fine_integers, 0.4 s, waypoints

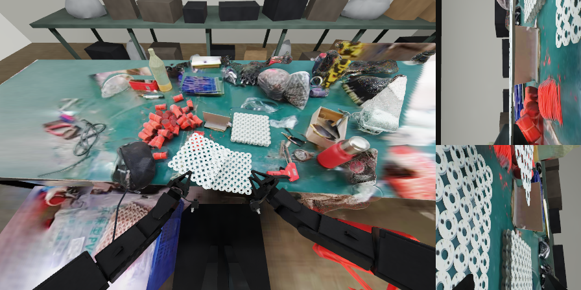R 368 -126 82, 77 60 -22, 31 -4 95, 44. L 378 145 81, 87 -49 -2, -1 3 -100, 2. Base. Camera 220 23 598, 50 0 -86, 0 -100 0
36767,-12612,8171,11701,18335,16315,4395,37813,14479,8065,-9197,16003,-15455,175,0,0,0

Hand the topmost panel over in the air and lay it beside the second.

41610,-18790,8685,16523,18006,14115,5366,35673,17478,7456,-11299,13640,-13418,0,0,0,-2
